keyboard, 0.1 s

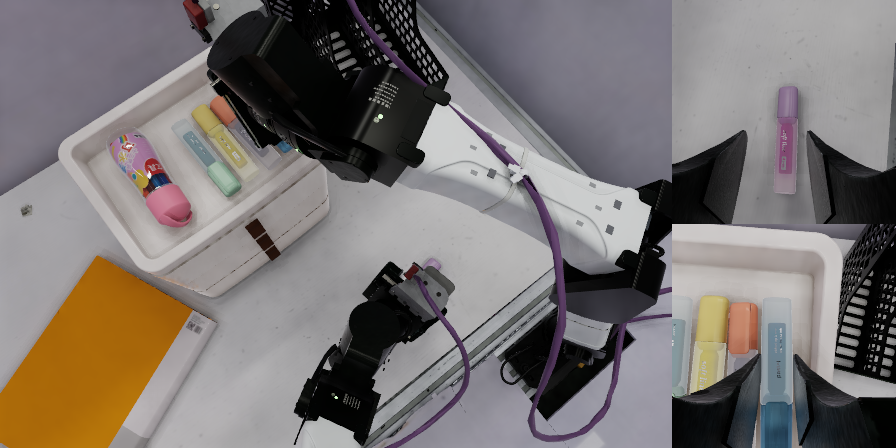R -106 475 288, -55 55 63, 75 -1 67, 24. L 114 668 90, 60 40 69, 75 2 -66, 48. Camera 753, -1 96 27, 100 1 0

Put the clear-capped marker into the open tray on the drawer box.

R> f2 x24 L> f1 x1
